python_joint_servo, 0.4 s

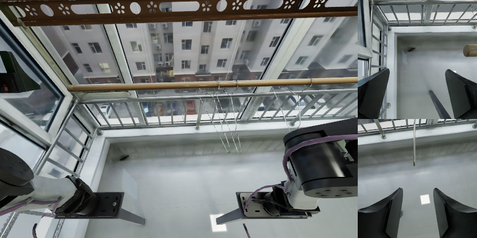R joints -96 64 32 -56 -63 -90, 119 -474 107, 88 -10 -46, -10 -99 3, 47. L joints 49 74 85 -55 38 31, 274 485 317, 83 3 -55, 2 -100 -1, 87. Camera -80 -3 587, 63 1 -78, 0 -100 -1
right.servo_j([-1.673, 1.122, 0.566, -0.982, -1.096, -1.572])
right.gripper.move(0.047)
left.servo_j([0.850, 1.293, 1.491, -0.966, 0.660, 0.544])
left.gripper.move(0.087)

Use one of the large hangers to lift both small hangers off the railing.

right.servo_j([-1.677, 1.131, 0.567, -1.019, -1.118, -1.579])
right.gripper.move(0.046)
